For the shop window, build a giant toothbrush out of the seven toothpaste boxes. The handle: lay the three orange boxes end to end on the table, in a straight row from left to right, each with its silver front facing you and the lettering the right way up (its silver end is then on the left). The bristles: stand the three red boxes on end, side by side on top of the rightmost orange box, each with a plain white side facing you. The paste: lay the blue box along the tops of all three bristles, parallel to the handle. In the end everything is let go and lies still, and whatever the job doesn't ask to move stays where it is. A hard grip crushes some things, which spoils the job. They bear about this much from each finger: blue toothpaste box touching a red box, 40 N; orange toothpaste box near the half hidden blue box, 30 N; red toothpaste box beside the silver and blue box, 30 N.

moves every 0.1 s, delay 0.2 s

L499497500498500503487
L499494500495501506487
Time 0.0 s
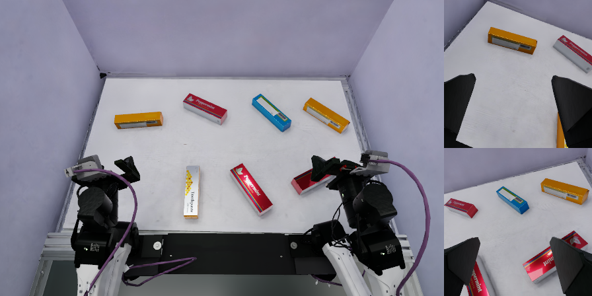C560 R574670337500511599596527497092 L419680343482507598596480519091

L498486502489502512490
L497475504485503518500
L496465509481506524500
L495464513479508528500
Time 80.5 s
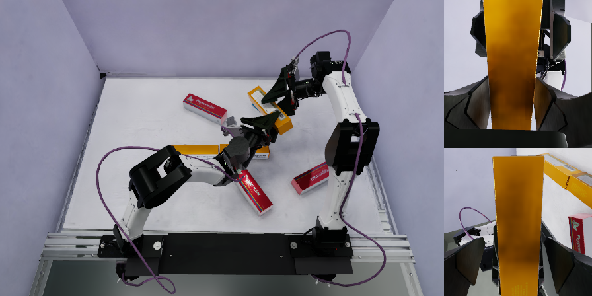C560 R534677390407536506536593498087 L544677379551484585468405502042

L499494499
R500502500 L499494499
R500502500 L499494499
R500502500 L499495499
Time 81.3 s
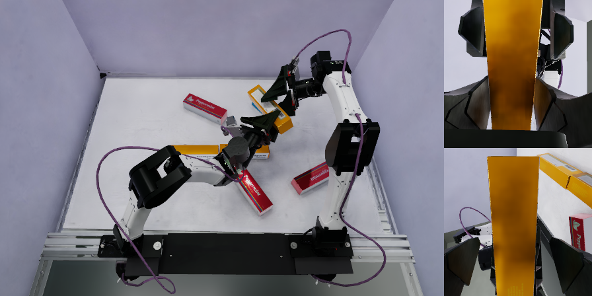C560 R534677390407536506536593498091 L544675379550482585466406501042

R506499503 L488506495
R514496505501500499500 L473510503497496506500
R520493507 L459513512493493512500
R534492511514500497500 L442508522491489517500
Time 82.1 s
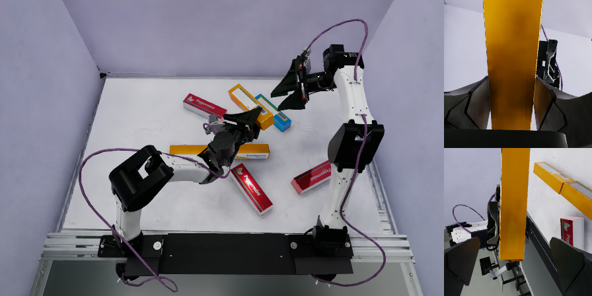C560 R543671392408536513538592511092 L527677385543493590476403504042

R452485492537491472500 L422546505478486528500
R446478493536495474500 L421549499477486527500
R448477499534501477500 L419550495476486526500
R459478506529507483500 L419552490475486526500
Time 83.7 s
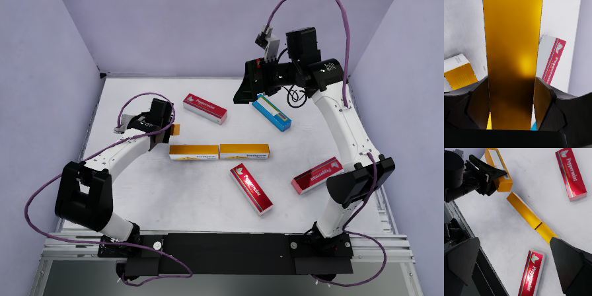C560 R514652382422550539561544566092 L443709390470574561518442579042

R500500508502503499500 L437534459453484512500
R499500505 L462537456458487510500
R500500503 L486540453464491508500
L507537455473495506500
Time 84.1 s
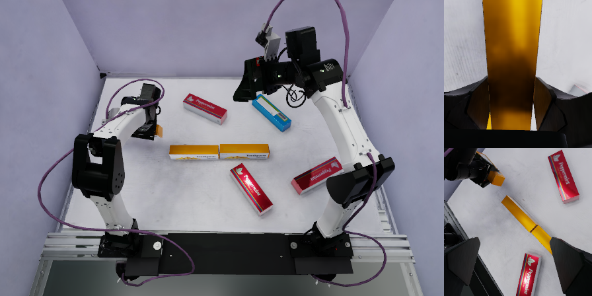C560 R514652384425550543564541565092 L425720391456585528507473596042

L517530462481496505500
L515519469487496505500
L508513473490496505500
L498508474490495506500
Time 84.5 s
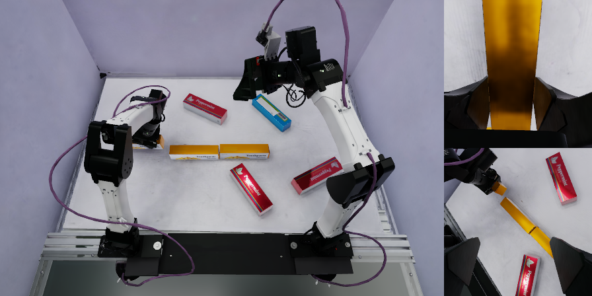C560 R514652385425550544565541564092 L428731386454588510505491599042

L493505474490496506500
L490504474489496506500
L489503474489497506500
L489503474489497506500
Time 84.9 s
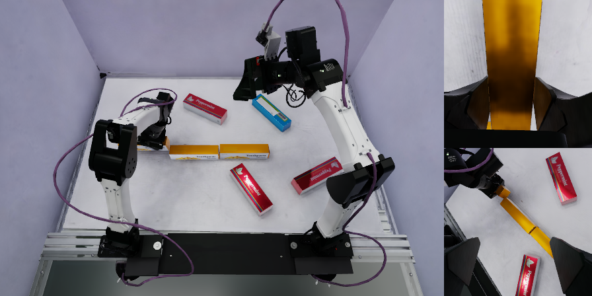C560 R514652385425550544565541564092 L432733386454588510504490599042

L490502474489497506500
L490502475490498506500
L490501476490498506500
L491500480492499505500
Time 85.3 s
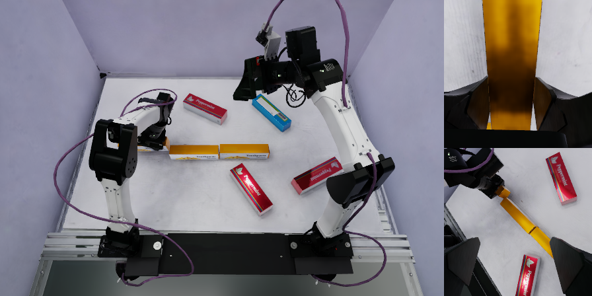C560 R514652385425550544565541564092 L431734385454588509503491600042

L492500483493500505500
L494500487494500503500
L496501491496500502500
L498501494
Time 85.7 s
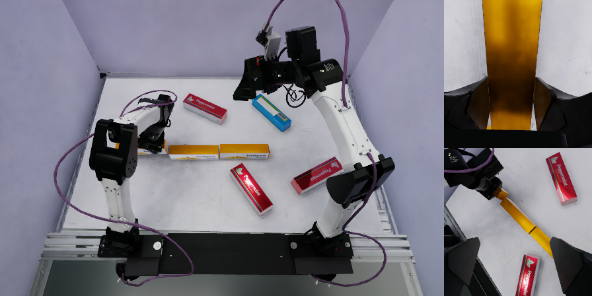C560 R514652385425550544565541564092 L430734381451587504501496600042

L499501497
hold
hold
hold
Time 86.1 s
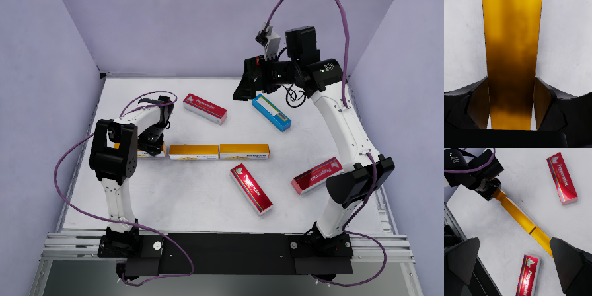C560 R514652385425550544564541565092 L429734379449586501501500600042

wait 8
L504502501
L507504500
L510507500500500499500
L513509500
L513511500500499498500
L511511500
L508510501501498497500
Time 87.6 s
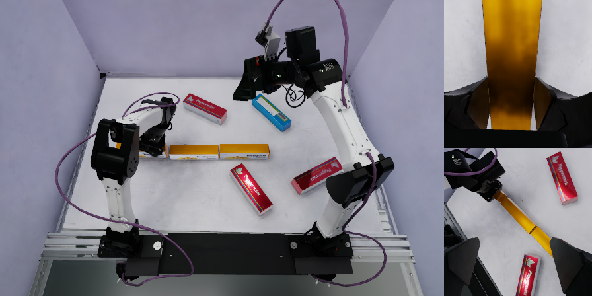C560 R514652385425550543564541564092 L430735379449586501502501600042

L507509501501498497500
L507509501500498497500
L506509501500499497500
L507507501
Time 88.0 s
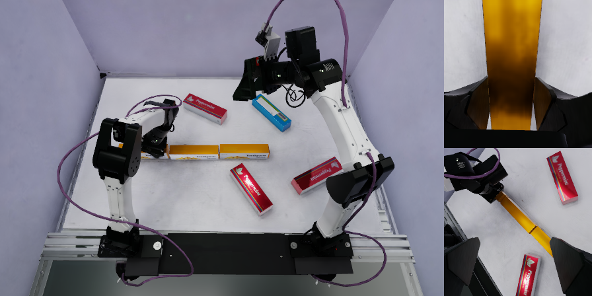C560 R514652385425550543564541564092 L431737379449586501502500600042

L507505501500499497500
L506504501
L506504500
L506504500
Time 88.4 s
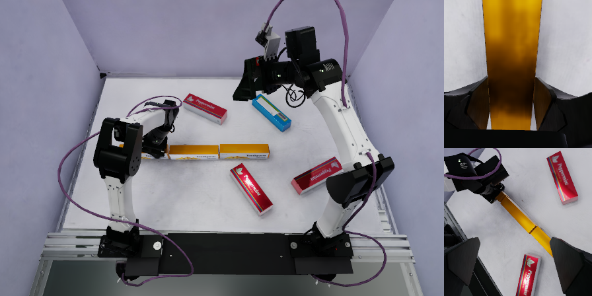C560 R514652385425550543564541564092 L431738379449586501502500600042

L506503501
L505502501
L503501501
L503500501
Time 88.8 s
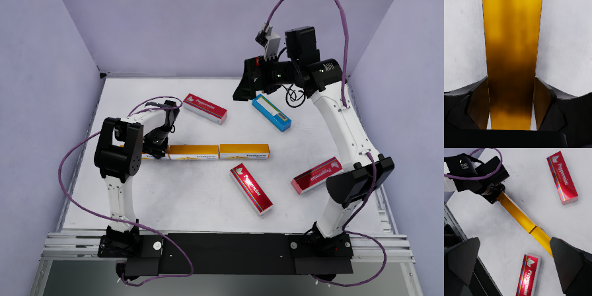C560 R514652385425550543564541564092 L432739378450587500501501600042

L503500501
L502500501
L502500501
L502500501
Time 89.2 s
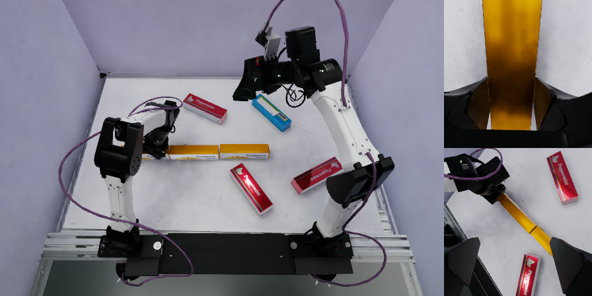C560 R514652385425550543564541564092 L433739378451587500501501600042

L502500501
L502499501
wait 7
L501500501501500500540
L500500501500500500540
L498500500500500501540
L495499501501500502512
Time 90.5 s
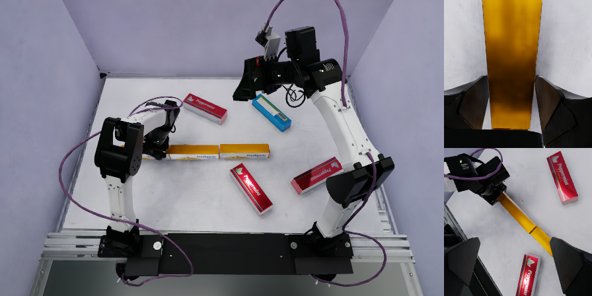C560 R514652385425550543564541564092 L434739378452588500501501600065

L494500499500500502507
L494500499
L494500499
L495500499
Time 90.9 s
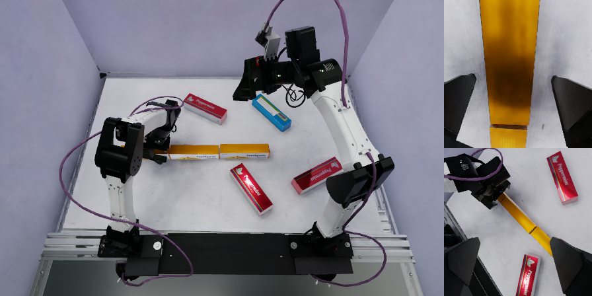C560 R514652385425550543564541564092 L435739379453588501501500600091

R497504506501499499500 L498494499
R494508513503498498500 L500488499
R486521528505497496500 L504474498
R479534540507495493500 L507461499
R472546551511493491500 L509450499
R468552558514492490500 L510444496
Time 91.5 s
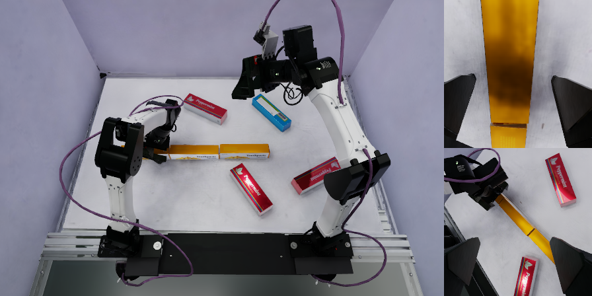C560 R512655388425550543564540565092 L435737379452588500501501600091

R468555558516492490500 L507446493
R468554558518492490500 L503450490
R469555555519492490500 L500461489
R468556552520492490500 L499469489
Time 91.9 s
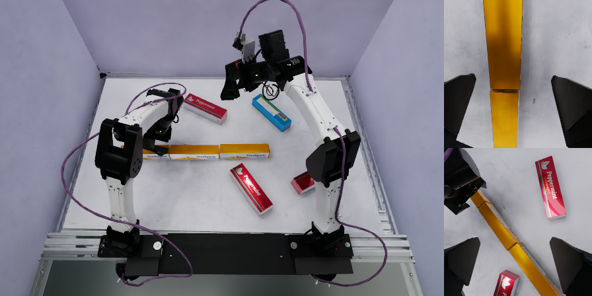C560 R503673404426555539561531572092 L438725381452588502502499600091

R469560547519492490500 L499477491
R471562544519492491500 L499482493
R475559537517493492500 L500484495
R479554533516494493500 L500485496
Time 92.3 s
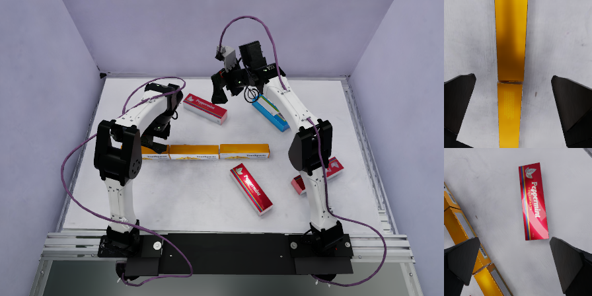C560 R494694417428557539557517580092 L438720380452587499501502600091

R486540524514496495500 L500485497
R491527517512497497500 L500485497
R495514511510499499500 L501486498
R497513507507499499500 L501490499
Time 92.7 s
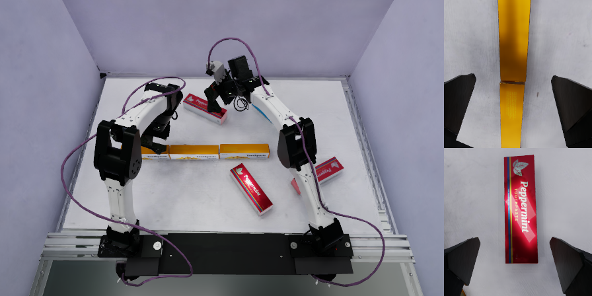C560 R489713424429559539552507585092 L438719379451587499501502600091

R498510504505500499500 L500496500
R498504503505500499500
R499504502504500499500 L499503500
R500504501503500498500 L499503500
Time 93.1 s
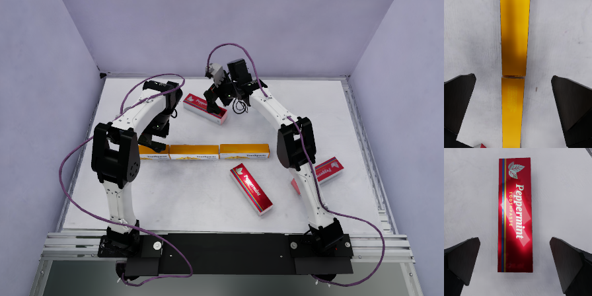C560 R488716426428557541551504586092 L438715379451587501501500600091

R500503501503500498500 L499503500
R500503500502500498500 L499503500
R500503500 L500503500
L500503500
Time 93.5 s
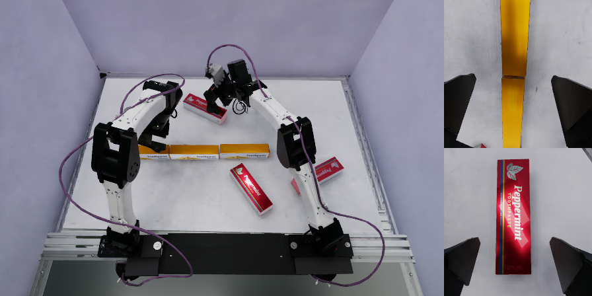C560 R488717427429556541551502586092 L438715379451587501501500600091

L500502500
L500502500
L500502500
R500497500 L500502500
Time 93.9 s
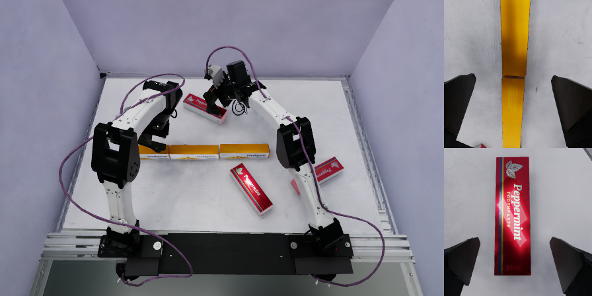C560 R488718427429557542551501586092 L438715379451587501501500600091

R500497500 L500502500
R500497500 L500502500
R500497500 L500502500
R500498500 L500502500
R500497500 L500502500
R500497500 L500502500
R500498500 L500502500
R500498500 L500502500
R500498500 L500502500
R500498500
R500498500
R500498500
R500498500
R500498500
R497503501
R495507502
R489519505
R483531508
R479543511
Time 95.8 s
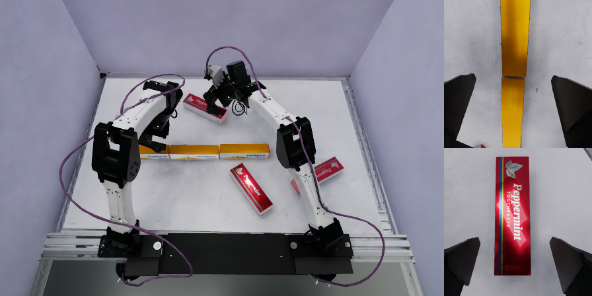C560 R488718427429557542551500586092 L438716379451587500501500600091

R479556511
R484555509497501499500
R488546508
R492531507
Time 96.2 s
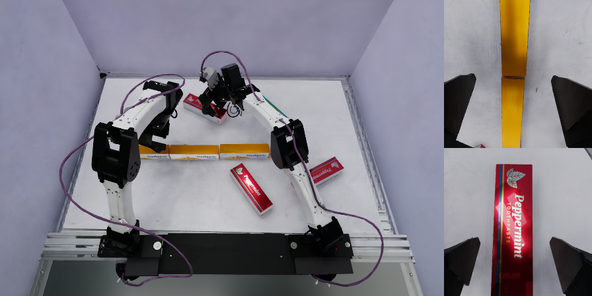C560 R482725429428556541550499587092 L438716379451587501501500600091

R493520507
R494515505
R495514505
R496517503
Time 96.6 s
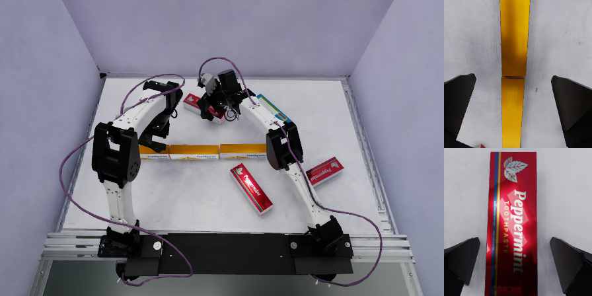C560 R480731430429557541550500587092 L438716379451587501501500600091

R497519502
R498521501
R498521501
R498519501
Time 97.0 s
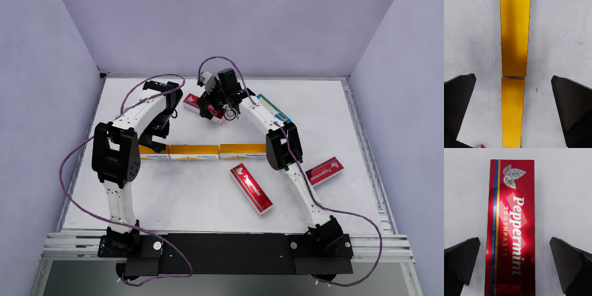C560 R480730431428556542550499587092 L438716379451587500501500600091

R499512500
R499502501
R499493502
R500492502
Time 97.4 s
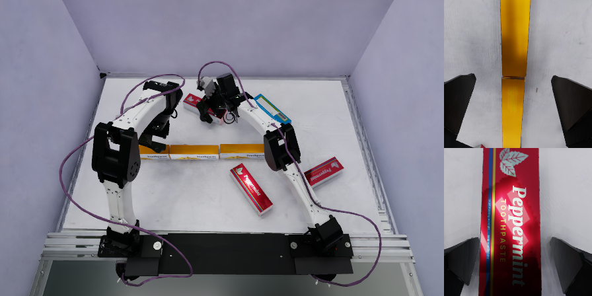C560 R479737431429558541551501586092 L438716379451587500501500600091

R500493501
R500494501
R501494500
R500494500
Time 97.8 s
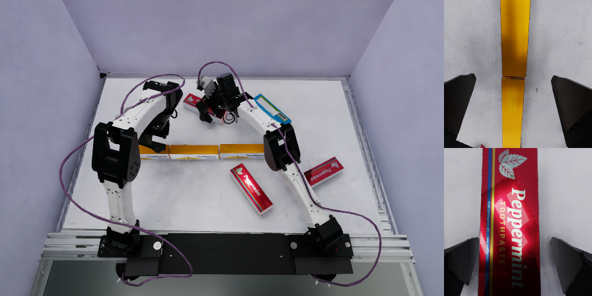C560 R479737431429557541551501586092 L438716379451587500501500600091

R500495500
R500495500
R500495500
R501495500
R500495500
R500495500
R500495500
R500495500
R500495500
R500496500
R500496500501500500494
R501497500501500500494
R501499500500500500488
R501503499500500500488
R501509499499500499488
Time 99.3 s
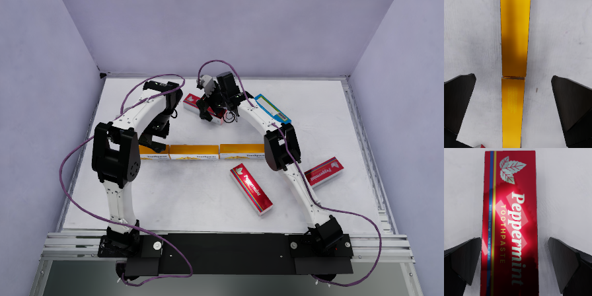C560 R479734431429556542551500586085 L438716379451587500501500600091

R501511498499500499488
R501507500499500500488
R501507500499500500488
R500504500500500500488
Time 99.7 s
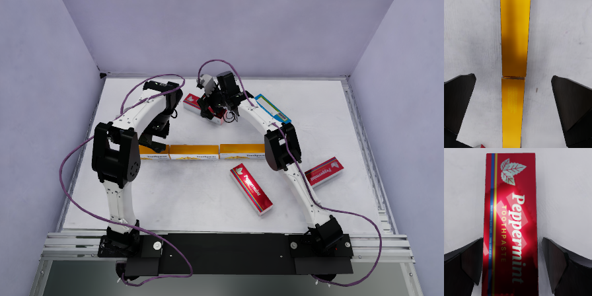C560 R479734431429556542551500586068 L438716379451587500501500600091

R500504500500500500488
R500504500500500500488
R500503500499500500488
R501503500499500499488
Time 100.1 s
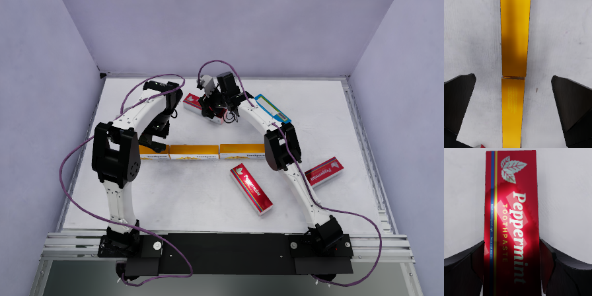C560 R479735431429556542551500586053 L438716379451587500501500600091

R501503500499500499488
R501503500499500499494
R501503500499500499494
R501503500499500500494
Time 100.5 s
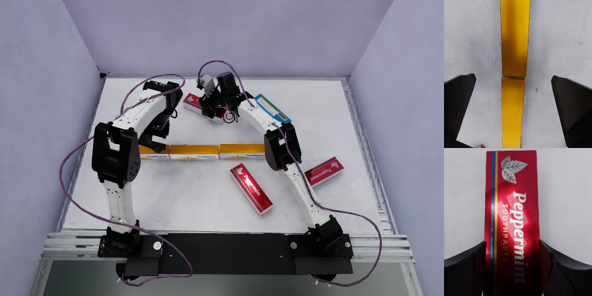C560 R479735431429556542551500586052 L438716379451587500501500600091

R500503500500500500504
R500496501
R499488501
R502471498499503503500
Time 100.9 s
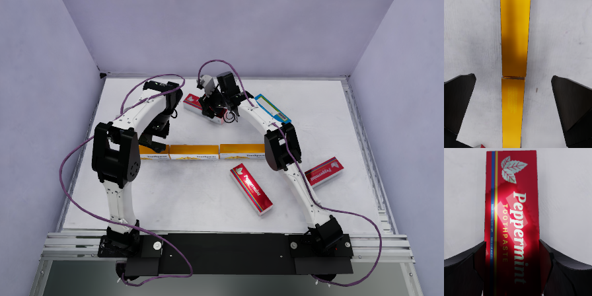C560 R479735431429557542551501586052 L438716379451587500501500600091

R505455496498505505500
R513451486486512509500
R520441478475519512500
R523436471467525515500
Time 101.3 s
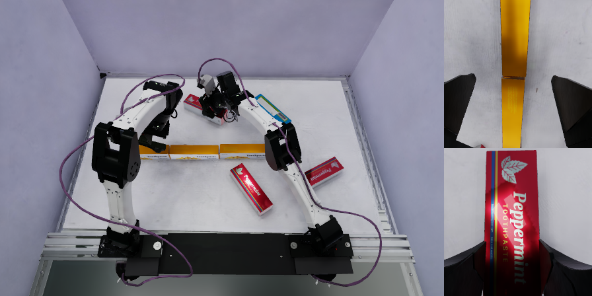C560 R480734429430559541553504585052 L438716379451587500501500600091

R528437470463529516500
R531445467459531516500
R531453463456532515500
R529458459455532515500
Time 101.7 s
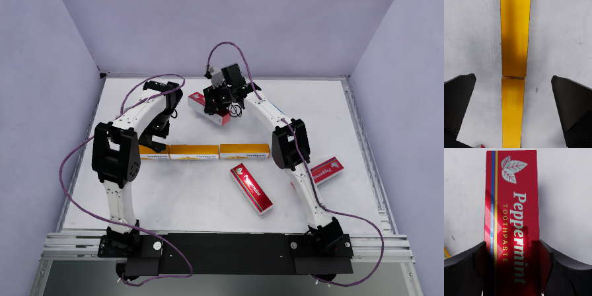C560 R485721422433563539568532566052 L438716379451587500501500600091

R526459456454532515500
R525457455455533514500
R524454456456534514500
R524453457456535513500
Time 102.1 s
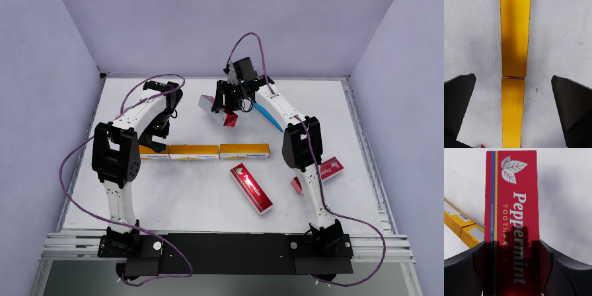C560 R494712413438572532578558523052 L438716379451587500501500600091

R525455456455536513500
R525458457455537512500
R525461456455538511500
R525464456455538510500
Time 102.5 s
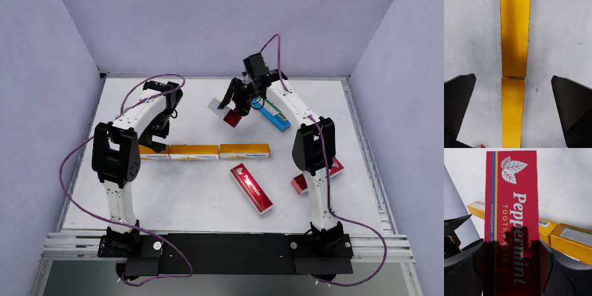C560 R500702403441577524572564473052 L438716379451587500501500600091

R524465456455539509500
R525468457455539508500
R525471457454540507500
R526478457454540506500
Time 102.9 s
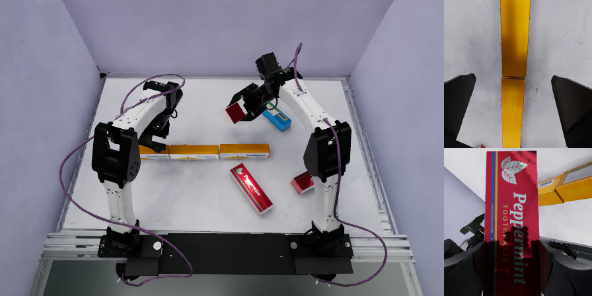C560 R508692393444581514546545424052 L438716379451587500501500600091

R526484456454541506500
R520504464463532505500
R513520472472523504500
R506529482482514504500
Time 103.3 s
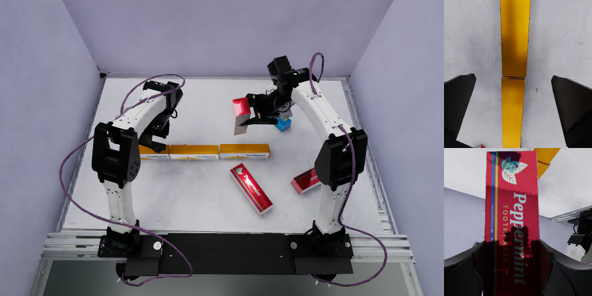C560 R515689385445583506517518403052 L438716379451587500501500600091

R502532491489508504500
R500520496495505505500
R499510498498503506500
R499502497499502506500
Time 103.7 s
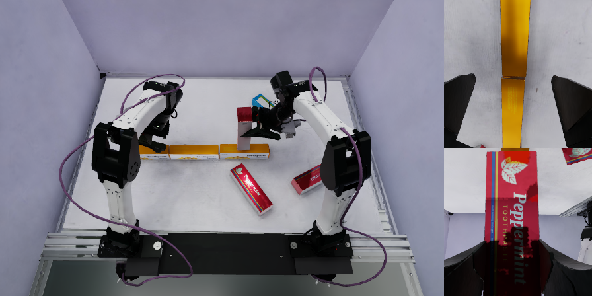C560 R518699380447584498503500400052 L438716379451587500501500600091

R500499495498502505500
R501497493497502504500
R501496492496502504500
R501496491496502504500
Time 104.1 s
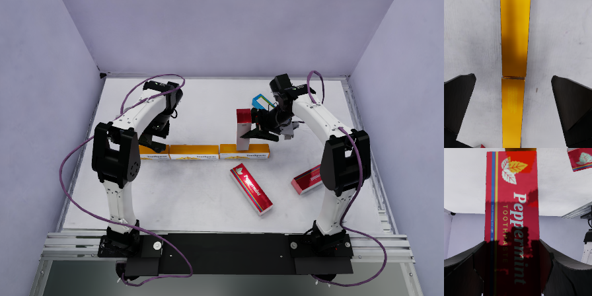C560 R517701381446584501502502400052 L438716379451587500501500600091

R501496491496502504500
R501496492497501504500
R501494495498501503500
R500494497
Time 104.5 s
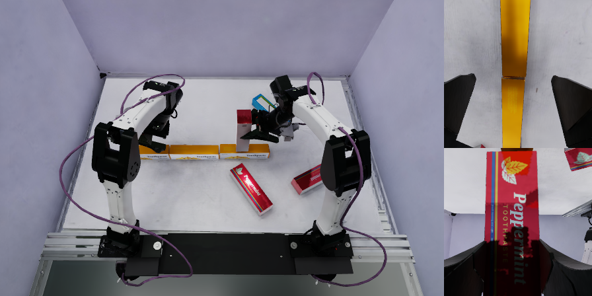C560 R518702380444583499500499400052 L438716379451587500501500600091

R500498498
hold
R500502499
R500503499
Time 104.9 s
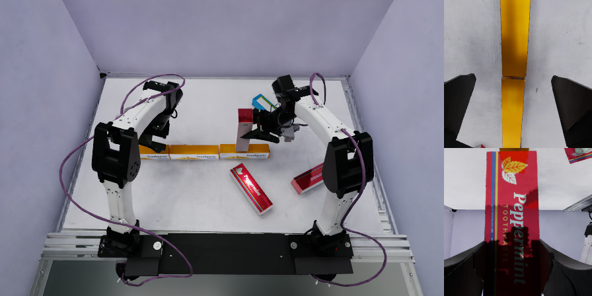C560 R518700379442581500500499400052 L438716379451587500501500600091

R500502499
R501498499
R500494499
R500484500
R500474502501500500500
R501463503
R502460503
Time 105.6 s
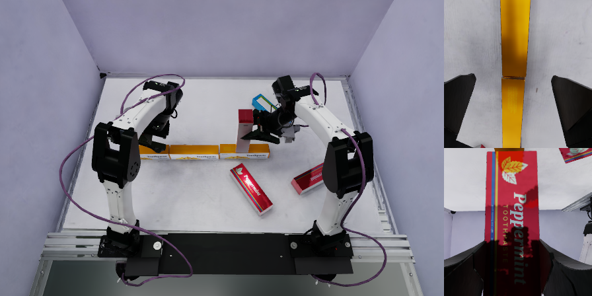C560 R518699378442582498500497400052 L438716379451587500501500600091

R506481501501499499500
R509502500
R507520499
R505528500
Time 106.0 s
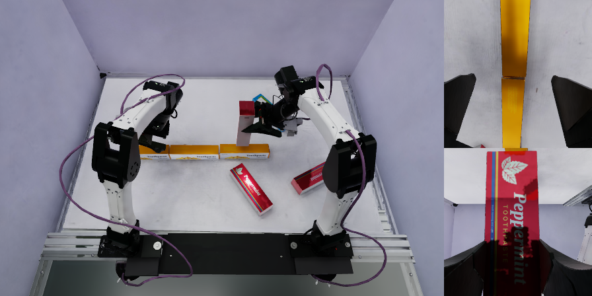C560 R518691379442581500499499400052 L438716379451587500501500600091

R501525501502498499500
R499519505504498500500
R499512507505498500500
R499509506505498500500
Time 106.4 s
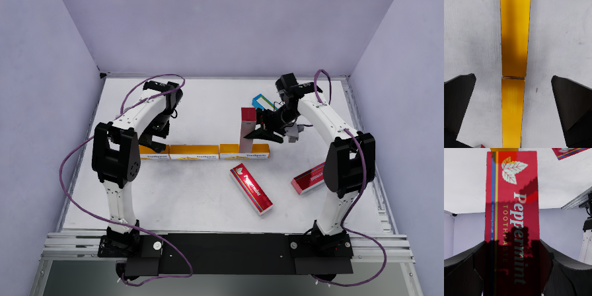C560 R520698377443582496498493400052 L438716379451587500501500600091

R499506506505498500500
R499505504504498499500
R500503504504498499500
R500502504503498499500
